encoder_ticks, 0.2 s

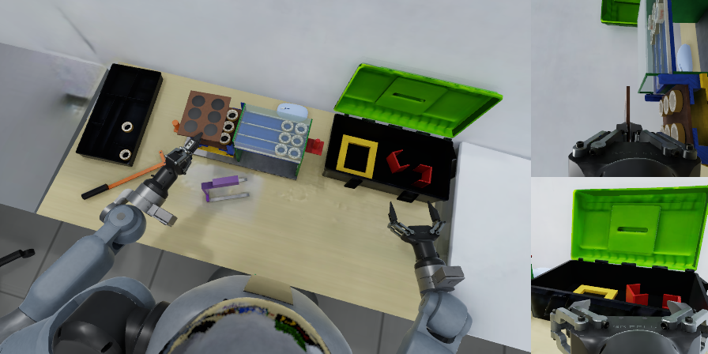R joints -93 76 59 117 18 -12 -35, 419 -331 117, 93 27 -26, 28 -96 0, 103. L joints 108 -41 -43 -121 48 -3 -19, 428 271 201, 94 -34 0, 0 0 -100, 5. Camera 124 8 948, 30 8 -95, 25 -97 0
987,2914,2717,3376,2257,1913,1653,103,3281,1579,1562,666,2595,2012,1836,5

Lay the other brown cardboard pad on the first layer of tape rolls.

987,2914,2717,3376,2257,1913,1653,103,3234,1589,1603,694,2599,2003,1835,0
